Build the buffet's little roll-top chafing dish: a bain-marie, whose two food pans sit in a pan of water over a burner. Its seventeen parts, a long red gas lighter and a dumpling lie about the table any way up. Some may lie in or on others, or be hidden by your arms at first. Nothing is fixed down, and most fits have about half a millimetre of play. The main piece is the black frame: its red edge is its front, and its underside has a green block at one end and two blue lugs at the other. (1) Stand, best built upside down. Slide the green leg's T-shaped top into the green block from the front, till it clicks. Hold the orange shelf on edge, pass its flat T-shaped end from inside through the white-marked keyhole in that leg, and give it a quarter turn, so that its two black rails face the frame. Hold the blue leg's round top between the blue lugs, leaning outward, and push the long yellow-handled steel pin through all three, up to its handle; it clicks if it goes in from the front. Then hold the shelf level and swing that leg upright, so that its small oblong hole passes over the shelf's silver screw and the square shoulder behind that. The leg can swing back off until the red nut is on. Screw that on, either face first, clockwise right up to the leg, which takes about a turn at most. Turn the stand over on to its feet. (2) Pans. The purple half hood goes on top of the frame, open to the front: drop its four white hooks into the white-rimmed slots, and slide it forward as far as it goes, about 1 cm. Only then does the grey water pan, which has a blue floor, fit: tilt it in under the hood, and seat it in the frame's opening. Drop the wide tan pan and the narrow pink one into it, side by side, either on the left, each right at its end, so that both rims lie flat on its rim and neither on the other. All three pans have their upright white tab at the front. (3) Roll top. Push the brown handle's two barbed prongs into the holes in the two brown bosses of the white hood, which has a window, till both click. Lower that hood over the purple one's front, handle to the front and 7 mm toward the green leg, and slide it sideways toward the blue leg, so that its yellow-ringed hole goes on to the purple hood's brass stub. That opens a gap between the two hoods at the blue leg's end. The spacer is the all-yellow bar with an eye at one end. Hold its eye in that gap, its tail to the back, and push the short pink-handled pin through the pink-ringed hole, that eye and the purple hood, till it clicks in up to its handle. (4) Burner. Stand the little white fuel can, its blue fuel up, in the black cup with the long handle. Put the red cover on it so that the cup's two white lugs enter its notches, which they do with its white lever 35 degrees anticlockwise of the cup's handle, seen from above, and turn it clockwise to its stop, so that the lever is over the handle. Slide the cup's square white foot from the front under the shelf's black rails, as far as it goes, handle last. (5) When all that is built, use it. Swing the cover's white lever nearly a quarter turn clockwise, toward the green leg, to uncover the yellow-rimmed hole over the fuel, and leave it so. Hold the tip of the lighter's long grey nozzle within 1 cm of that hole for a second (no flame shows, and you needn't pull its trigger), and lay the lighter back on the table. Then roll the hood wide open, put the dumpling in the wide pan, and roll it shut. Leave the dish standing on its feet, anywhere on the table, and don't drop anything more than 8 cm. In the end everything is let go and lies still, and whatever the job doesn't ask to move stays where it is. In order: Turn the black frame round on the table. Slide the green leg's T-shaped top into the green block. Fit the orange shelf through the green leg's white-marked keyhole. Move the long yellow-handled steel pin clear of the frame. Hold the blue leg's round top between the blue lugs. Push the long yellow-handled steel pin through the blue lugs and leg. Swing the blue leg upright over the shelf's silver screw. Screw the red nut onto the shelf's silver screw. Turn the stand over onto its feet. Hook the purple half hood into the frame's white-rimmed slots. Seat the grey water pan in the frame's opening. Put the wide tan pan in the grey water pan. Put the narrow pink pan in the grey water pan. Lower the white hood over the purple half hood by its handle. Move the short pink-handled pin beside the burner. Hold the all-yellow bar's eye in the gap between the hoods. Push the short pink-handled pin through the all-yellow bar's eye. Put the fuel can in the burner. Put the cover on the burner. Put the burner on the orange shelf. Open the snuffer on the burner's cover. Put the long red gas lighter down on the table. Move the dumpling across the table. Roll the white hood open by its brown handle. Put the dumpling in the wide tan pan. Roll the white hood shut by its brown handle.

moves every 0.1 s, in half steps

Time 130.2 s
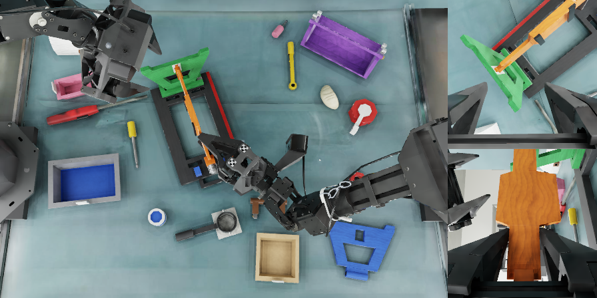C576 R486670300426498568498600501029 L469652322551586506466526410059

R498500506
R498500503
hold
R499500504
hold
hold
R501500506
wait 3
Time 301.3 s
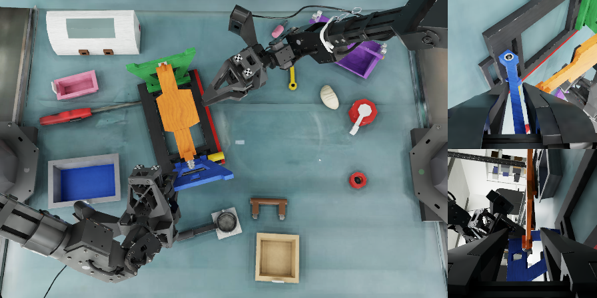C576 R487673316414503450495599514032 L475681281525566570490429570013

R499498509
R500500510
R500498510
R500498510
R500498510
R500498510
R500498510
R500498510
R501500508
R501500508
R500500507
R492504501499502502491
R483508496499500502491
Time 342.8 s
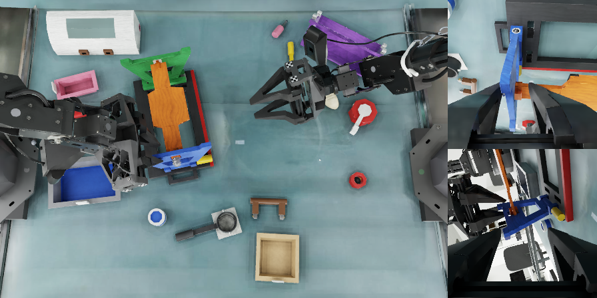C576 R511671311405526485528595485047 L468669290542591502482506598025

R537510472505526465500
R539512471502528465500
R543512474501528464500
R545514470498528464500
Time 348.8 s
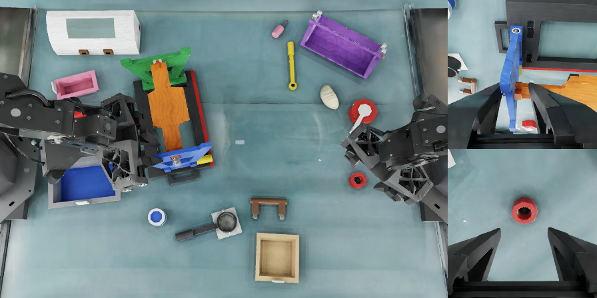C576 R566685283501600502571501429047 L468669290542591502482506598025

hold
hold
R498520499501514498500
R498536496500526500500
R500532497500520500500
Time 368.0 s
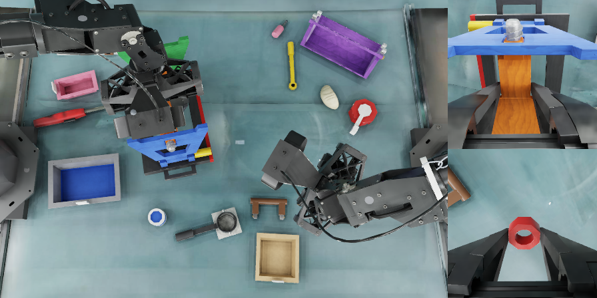C576 R542682280498594534547471583029 L474660303510598480402506482030

R474484492511456491490
R474484492511456491490
R474484492511456491490
R472484491510456490490
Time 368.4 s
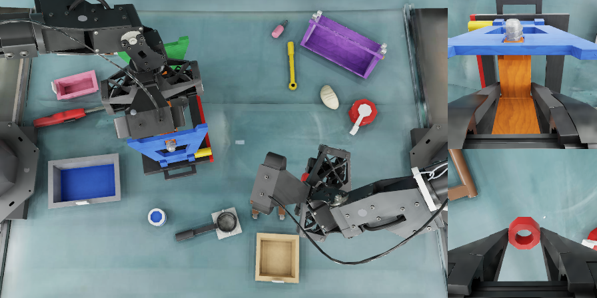C576 R538680280496592539521463590029 L474660303510598480402506482030

R472484491511456488490
R472484491512456489490
R474484492512456489490
R474484489511456488490
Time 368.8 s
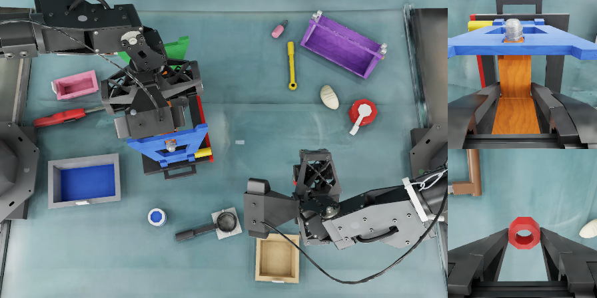C576 R534679280494590543493456590029 L474660303510598480402506482030

R474482489512456486490
R472482491514458488490
R472482491514458488490
R472482491512458486490
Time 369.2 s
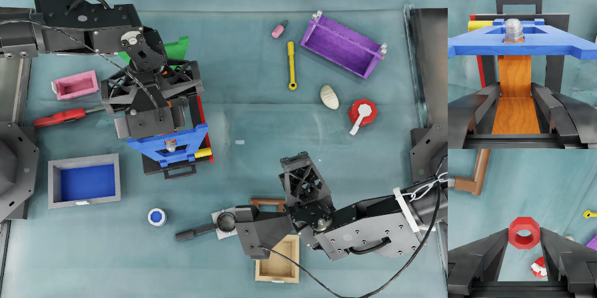C576 R530677280492587548465452581029 L474660303510598480402506482030

R474480489512460486490
R476482488511466488490
R480484491509472491490
R480484491509474491490
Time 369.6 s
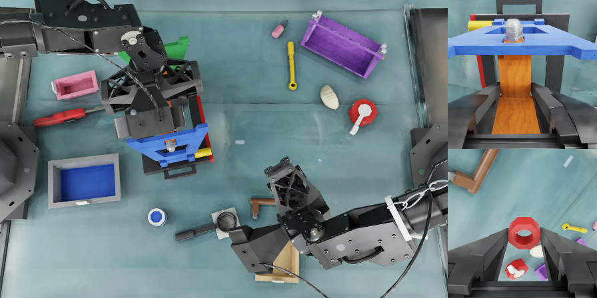C576 R527676280491585551448452570029 L474660303510598480402506482030

R480482491509472491490
R480482491510472492490
R487486491507482497490
R491488491502490501490
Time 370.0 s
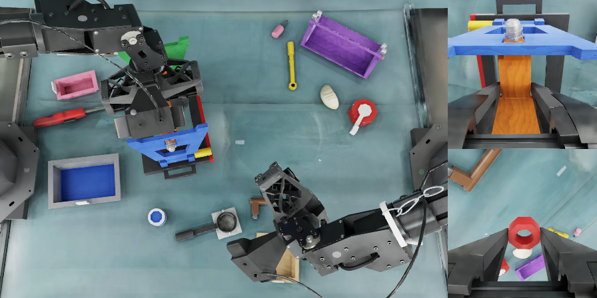C576 R525675280490583555435453560029 L474660303510598480402506482030

R496488492
R496488492
R494488491
R496488492
R496488492
R496490492
R496488492
R496488492
R496488492
R496488492
R495488494
R495488494
R496490495
R495490494
R496490495
R496490495
R496490495
R496490495
R487486494505486496490
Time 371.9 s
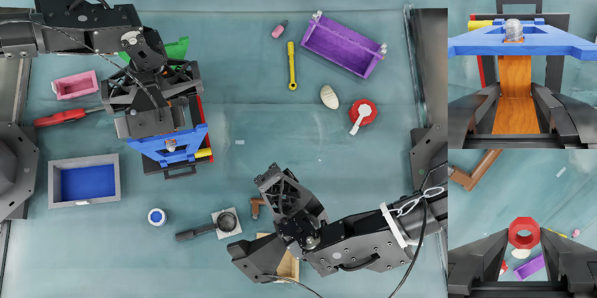C576 R524675279489583555433453558029 L474660303510598480402506482030

R480484493511472488490
R477484494515464481490
R477490494517464480490
R476490496518464478490
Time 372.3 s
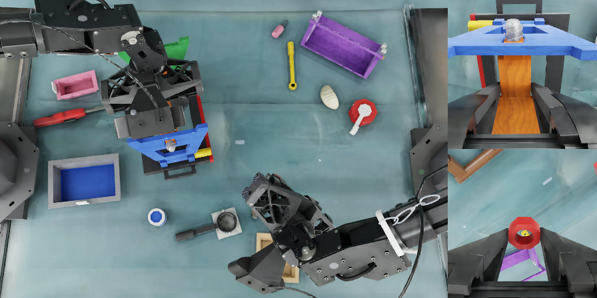C576 R520672279486580559418458538029 L474660303510598480402506482030

R476492496518466478490
R475492497519466477490
R475490497519466477490
R476490496517466475490
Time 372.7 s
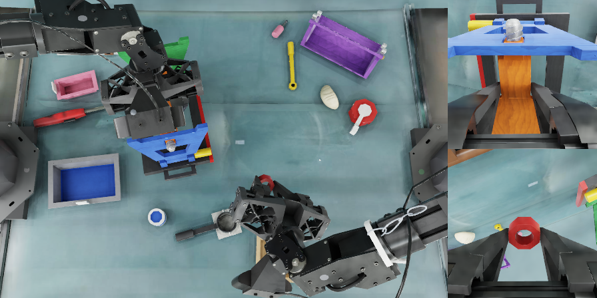C576 R516670279485576564406469514029 L474660303510598480402506482030

R476488496517466475490
R475490497519468477490
R475490497520468475490
R475490497521468473490
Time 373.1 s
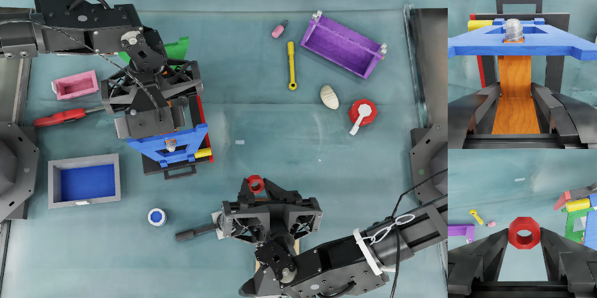C576 R511669279483571568402485492029 L474660303510598480402506482030

R475488497521470473490
R476488496521470473490
R475488497521470473490
R475488497521472473490
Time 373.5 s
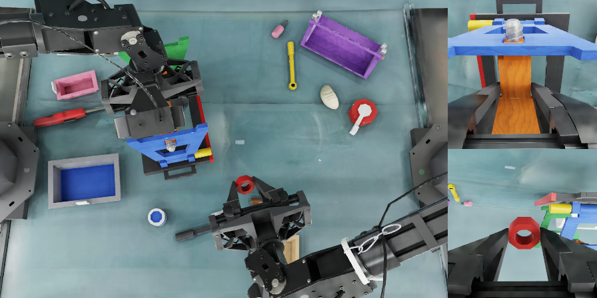C576 R507667278482565573404505472029 L474660303510598480402506482030

R473488496521472473490
R475488497522472472490
R474488499523472470490
R474488499523474470490
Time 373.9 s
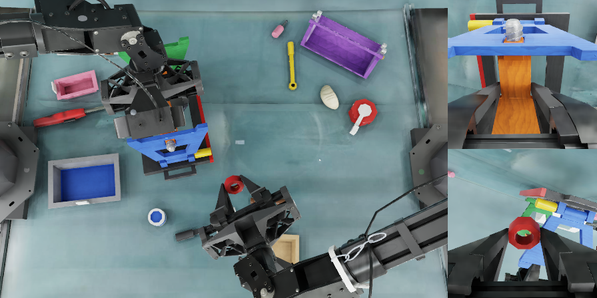C576 R502665278480560578412524459029 L474660303510598480402506482030

R474488499523476470490
R474486499522476469490
R474484499523476467490
R473486500525478468490
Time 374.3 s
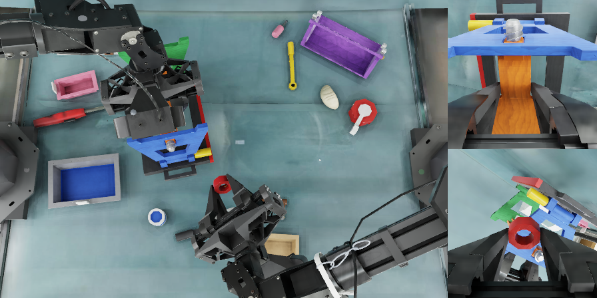C576 R497663278480554582426547451029 L474660303510598480402506482030

R473486500525478468490
R472484502525480468490
R473484503524480466490
R472484505524482466490
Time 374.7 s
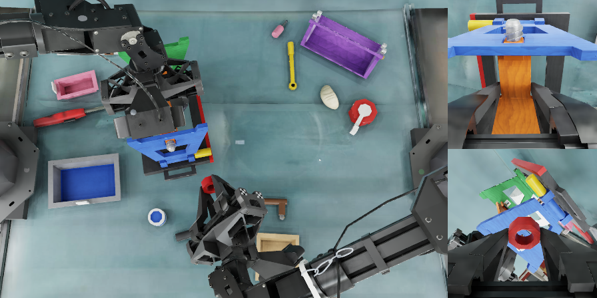C576 R492662278479546586445567451029 L474660303510598480402506482030

R473484508526484467490
R471484509526484467490
R470482511527486465490
R471482514525488464490
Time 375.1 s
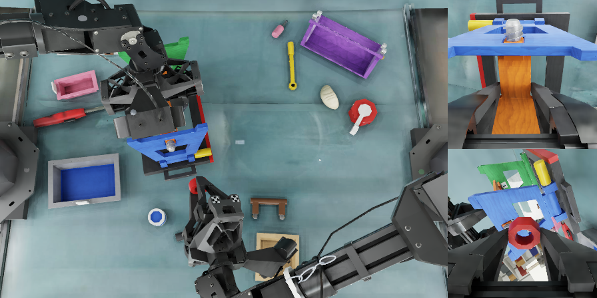C576 R487660277478537590471586458029 L474660303510598480402506482030

R470482518525490464490
R470482523525492464490
R471484524525494464490
R472482527525494464490
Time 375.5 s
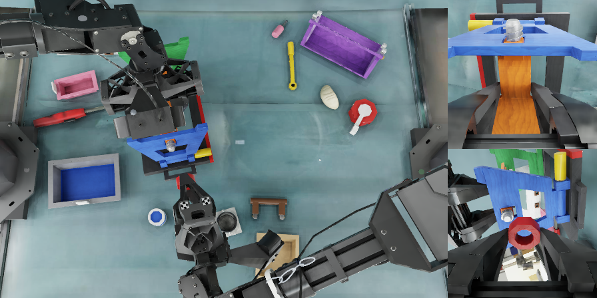C576 R481659279480529594496595470029 L474660303510598480402506482030

R471482528525496464490
R481486523516500477490
R491488528509502491490
R494492530
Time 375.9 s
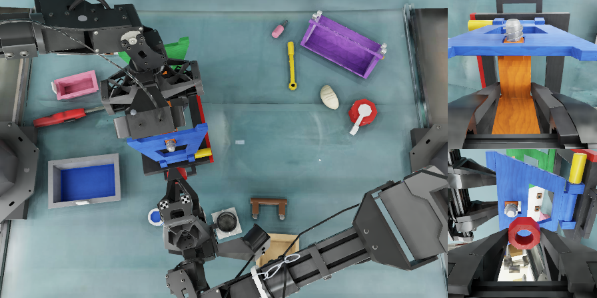C576 R478658282482524595508597478029 L474660303510598480402506482030

R494494530
R495494531
R499496529
R499496529
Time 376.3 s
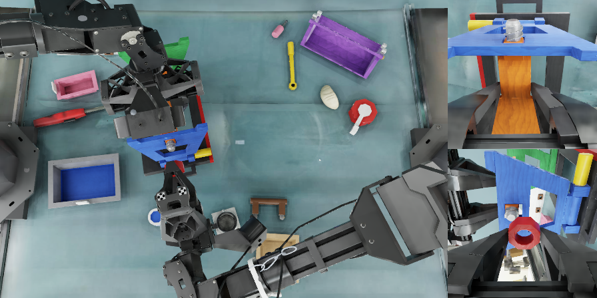C576 R477659285482523596509597478029 L474660303510598480402506482030

R499496529502500497490
R500492524
R501488520
R502484514
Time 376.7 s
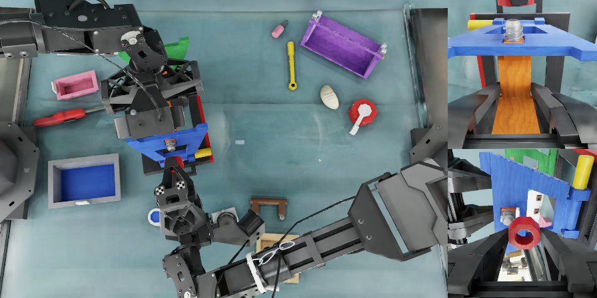C576 R477660286482524595510597478029 L474660303510598480402506482030

R504484512
R502484511
R502484511
R504484512
R504484512
R502482514
R502482511
R502482511
R502482514
R502482511
R502482511
R499474519506502502490
R495468528509504501490
R496472527507504500490
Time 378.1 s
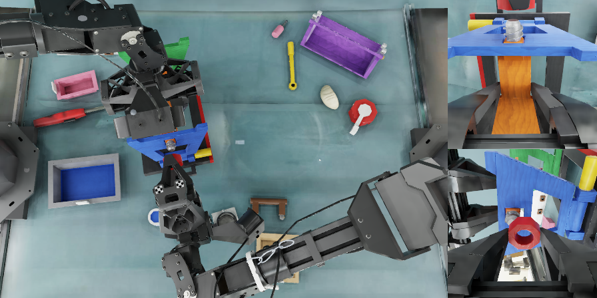C576 R476659288482521596510598480029 L474660303510598480402506482030

R498476520
R500486514
R500486510
R500486510
R500486510
R502488511
R502488511
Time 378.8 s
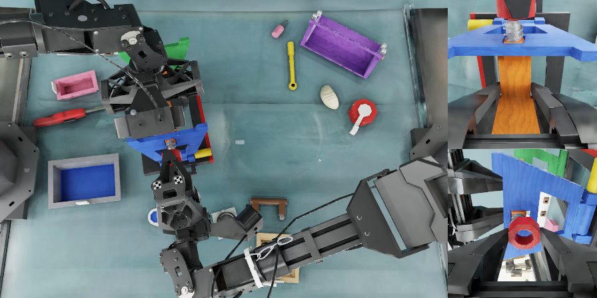C576 R476658289482521596510598481029 L474660303510598480402506482030

R501488508
R501488508
R501490508
R500490507
R499490504
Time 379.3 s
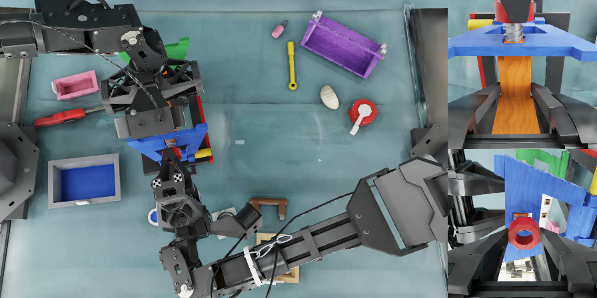C576 R476657290483520597510598482029 L474660303510598480402506482030

R500492503
R500492503
R500494503
R500492503
R500492503
R500492503
R500492503
R500492503
R500492500
R500492500
R500492503
R500494500
R500490500
R502488501499502502490
R502488501
R500488500
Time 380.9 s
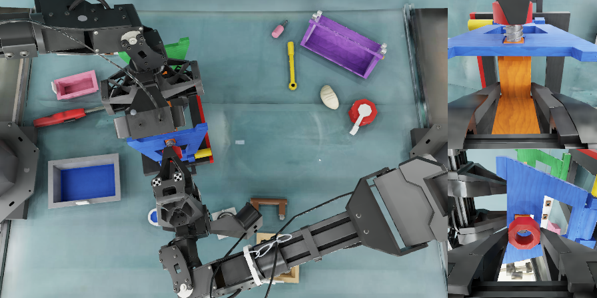C576 R476657290484520597510598482029 L474660303510598480402506482030

R500492500
R501492498
R498494499
R501494498
R498492499
R501494498
R498494499
R501494498
R498492499
R501494498
R498492499
R498494499
R499496504
R500498510496500502490
R500500514
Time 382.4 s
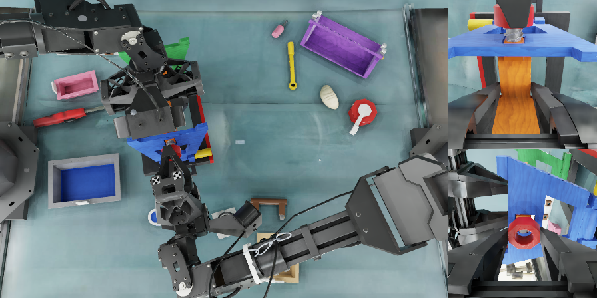C576 R476657291484520597510598481029 L474660303510598480402506482030

R501500513
R499500512
R502498511
R501496513
R502496511
R502498511
R502498511
R502498511
R502498511
R502498511
R502498511
R502498511
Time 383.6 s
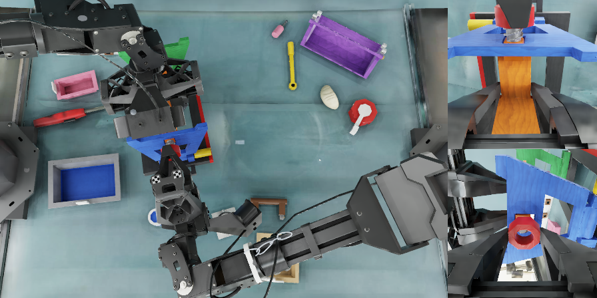C576 R476657291483521596509598481029 L474660304510598480402506482030

R502498511
R502498511
R502500511
R502500511
R500498510
R500498510
R500500510
R500498510
R500500510
R500498510
R504498505
R504496501501504498490
R504494505
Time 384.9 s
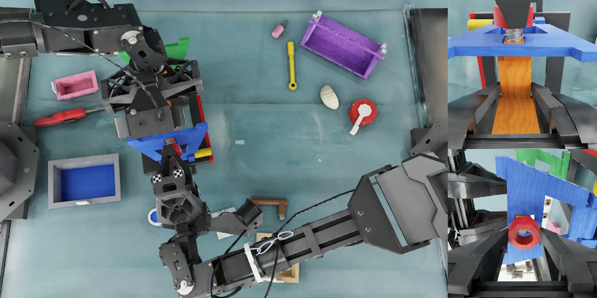C576 R476657291483521596509598480029 L474660304510598480402506482030

R501494508
R499498509
R499500512
R498500510
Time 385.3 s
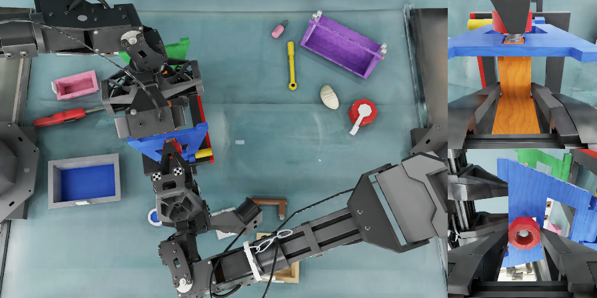C576 R476656292484521597509598480029 L474660303510597480402506482030

R498500506
R500498500
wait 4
R500498500497502515490
R499498502493506531490
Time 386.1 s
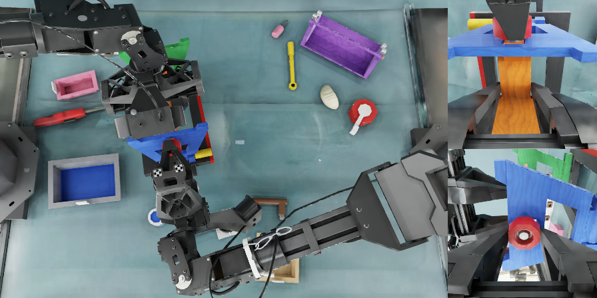C576 R476657293484521596503598479029 L474660303510598480402506482030

R500498503491508540490
R502500501490508542490
R502498501490510542490
R502500501491510540490
